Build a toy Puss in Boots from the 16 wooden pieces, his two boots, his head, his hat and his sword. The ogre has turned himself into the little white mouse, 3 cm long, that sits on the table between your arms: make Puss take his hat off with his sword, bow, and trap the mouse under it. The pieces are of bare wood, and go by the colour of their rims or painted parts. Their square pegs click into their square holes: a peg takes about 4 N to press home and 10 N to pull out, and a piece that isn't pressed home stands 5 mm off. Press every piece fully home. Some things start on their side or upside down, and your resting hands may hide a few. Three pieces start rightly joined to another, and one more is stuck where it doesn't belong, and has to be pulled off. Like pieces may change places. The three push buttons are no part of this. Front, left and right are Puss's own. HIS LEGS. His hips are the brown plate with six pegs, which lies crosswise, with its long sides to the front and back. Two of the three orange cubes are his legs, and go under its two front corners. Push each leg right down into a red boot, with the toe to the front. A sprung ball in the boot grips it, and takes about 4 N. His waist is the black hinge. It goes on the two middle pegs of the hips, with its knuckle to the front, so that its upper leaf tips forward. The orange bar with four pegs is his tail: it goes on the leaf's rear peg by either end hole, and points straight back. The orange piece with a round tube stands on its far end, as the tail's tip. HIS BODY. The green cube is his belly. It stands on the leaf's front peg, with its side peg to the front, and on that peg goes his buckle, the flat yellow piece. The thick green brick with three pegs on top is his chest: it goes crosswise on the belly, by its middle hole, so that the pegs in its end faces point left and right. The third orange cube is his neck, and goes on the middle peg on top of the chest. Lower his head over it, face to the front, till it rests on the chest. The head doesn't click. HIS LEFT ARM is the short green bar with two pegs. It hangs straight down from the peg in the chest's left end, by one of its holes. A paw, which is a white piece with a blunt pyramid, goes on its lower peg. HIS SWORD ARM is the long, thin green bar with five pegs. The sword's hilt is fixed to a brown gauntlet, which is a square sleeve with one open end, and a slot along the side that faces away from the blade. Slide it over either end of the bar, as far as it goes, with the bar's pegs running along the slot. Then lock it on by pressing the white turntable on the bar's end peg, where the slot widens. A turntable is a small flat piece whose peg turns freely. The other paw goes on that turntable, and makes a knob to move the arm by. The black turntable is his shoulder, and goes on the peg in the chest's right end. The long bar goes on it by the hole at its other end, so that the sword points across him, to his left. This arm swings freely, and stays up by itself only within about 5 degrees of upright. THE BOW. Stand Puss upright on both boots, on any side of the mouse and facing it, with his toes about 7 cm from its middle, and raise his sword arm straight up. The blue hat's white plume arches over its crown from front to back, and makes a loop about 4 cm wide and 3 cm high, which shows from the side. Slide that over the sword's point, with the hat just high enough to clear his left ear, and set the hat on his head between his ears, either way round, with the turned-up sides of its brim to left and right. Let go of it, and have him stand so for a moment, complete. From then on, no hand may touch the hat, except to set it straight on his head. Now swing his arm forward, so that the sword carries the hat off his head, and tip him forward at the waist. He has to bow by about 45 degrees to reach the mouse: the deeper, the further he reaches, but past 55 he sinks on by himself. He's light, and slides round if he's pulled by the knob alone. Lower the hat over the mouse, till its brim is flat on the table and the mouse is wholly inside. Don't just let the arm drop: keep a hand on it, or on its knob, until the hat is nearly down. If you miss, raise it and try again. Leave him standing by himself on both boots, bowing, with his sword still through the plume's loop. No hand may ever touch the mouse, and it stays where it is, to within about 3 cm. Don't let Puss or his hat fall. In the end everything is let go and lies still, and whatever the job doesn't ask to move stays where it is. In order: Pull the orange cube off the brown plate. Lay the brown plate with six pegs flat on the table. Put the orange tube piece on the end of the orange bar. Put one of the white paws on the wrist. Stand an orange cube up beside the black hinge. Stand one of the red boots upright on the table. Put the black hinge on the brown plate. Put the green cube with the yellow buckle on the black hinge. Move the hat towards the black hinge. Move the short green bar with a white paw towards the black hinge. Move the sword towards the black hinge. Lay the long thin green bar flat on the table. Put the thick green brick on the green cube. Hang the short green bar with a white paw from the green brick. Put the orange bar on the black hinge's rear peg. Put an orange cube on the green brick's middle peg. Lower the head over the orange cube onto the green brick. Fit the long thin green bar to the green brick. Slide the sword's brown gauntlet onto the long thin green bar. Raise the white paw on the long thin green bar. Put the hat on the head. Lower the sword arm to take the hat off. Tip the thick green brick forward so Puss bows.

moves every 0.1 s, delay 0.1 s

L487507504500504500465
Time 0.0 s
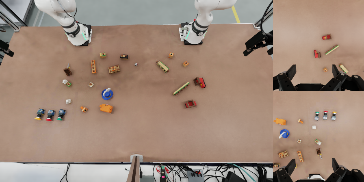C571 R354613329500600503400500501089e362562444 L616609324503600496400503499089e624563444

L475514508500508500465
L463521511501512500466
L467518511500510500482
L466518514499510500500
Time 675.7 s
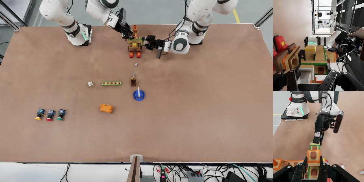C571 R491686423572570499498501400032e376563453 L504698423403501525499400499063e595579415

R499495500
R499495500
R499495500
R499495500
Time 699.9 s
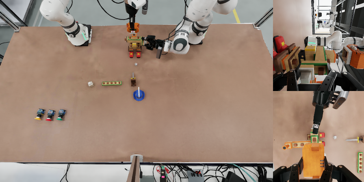C571 R491665422501600500496500400051e378563451 L504698423403501525499400499063e595580415

R505497502
R504498502
R503499501
R503501501
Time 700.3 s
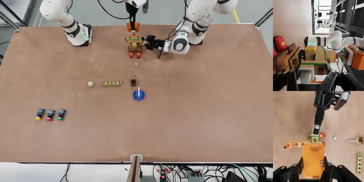C571 R492663423501600500498500400051e378563451 L504698423403501525499400499063e595580415

R502502501
R502503501
R502502501
hold
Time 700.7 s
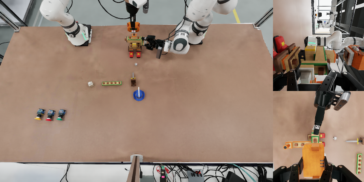C571 R492664423501600500498500400051e379563451 L504698423403501525499400499063e595580415

hold
hold
hold
hold
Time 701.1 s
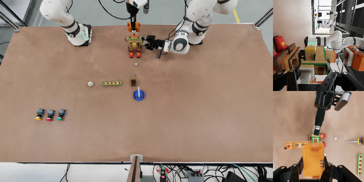C571 R493664423501600501498501400051e380563450 L504698423403501525499400499063e595580415

hold
R498506500
R497511500500502500490
R497513501
R497516500
R498516500
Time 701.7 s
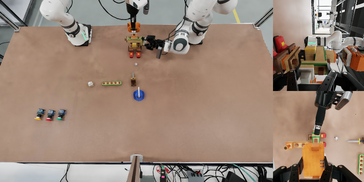C571 R492666423500600502498502400051e380564450 L504698423403501525499400499063e595580415

R499515499
R500514499
R500513499
R500512499
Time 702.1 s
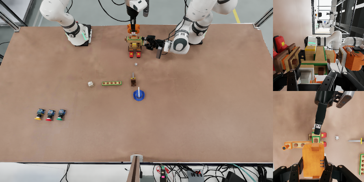C571 R492669423499600502498502400051e381564450 L504698423403501525499400499063e595580415

R500510499
R500509499
R500507499
R500506499
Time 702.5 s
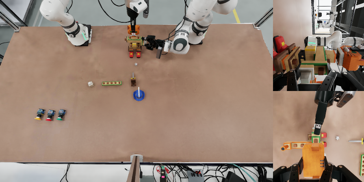C571 R492670423499600502498502400051e382564450 L504698423403501525499400499063e595580415

R500505499
R500505499
R499504499
R498502500
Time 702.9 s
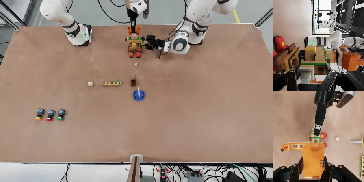C571 R492672423500600501497501400051e382564450 L504698423403501525499400499063e595580415

hold
R499498500
R499497500
R499497500
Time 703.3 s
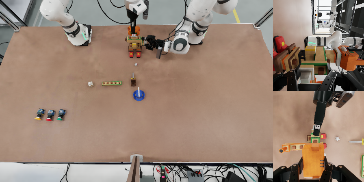C571 R492673423501600501496501400051e382564450 L504698423403501525499400499063e595580415

R498497500
R498497500
R498498500
R498499500
R498500500
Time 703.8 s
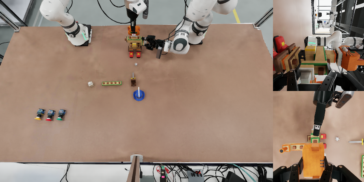C571 R492672423501600501496501400051e381564450 L504698423403501525499400499063e595580415

hold
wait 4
R500501500498500498490
R500502500497499496490
R500502499497499496490
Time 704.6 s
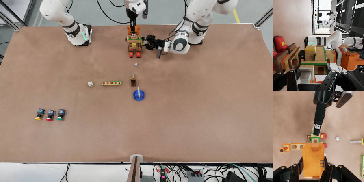C571 R492672424502600501496501400051e381564450 L504698423403501525499400499063e595580415

R499502499497499498490
R498501498
R500500497
R501500497
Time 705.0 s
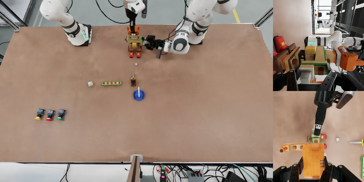C571 R491673424504600500497500400051e379563451 L504698423403501525499400499063e595580415

R502500496
R501500497
hold
hold
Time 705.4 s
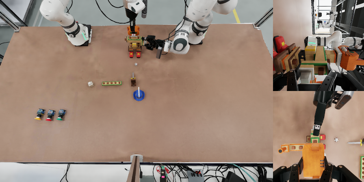C571 R492672423504600498497498400051e379563451 L504698423403501525499400499063e595580415

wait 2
R500501500
R500502500
R500503500
R500503500
R501504500
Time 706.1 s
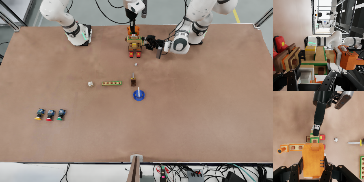C571 R491673423504600498497498400051e379563451 L504698423403501525499400499063e595580415

R501504500
R501504500
R501504500
R501504500
